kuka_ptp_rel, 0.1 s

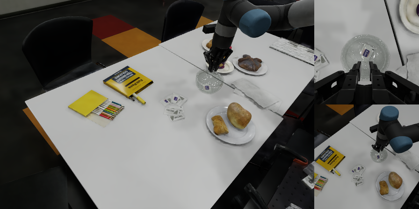R joints -202 -55 88 -123 -90 -8, 677 -122 122, 0 0 -100, -23 -97 0, 16. Camera 253 530 608, 54 -46 -71, -59 -81 7

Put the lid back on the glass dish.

PTP_REL {A1 0.00, A2 -0.04, A3 0.04, A4 -0.08, A5 0.00, A6 0.00}
GRIP(7.9)
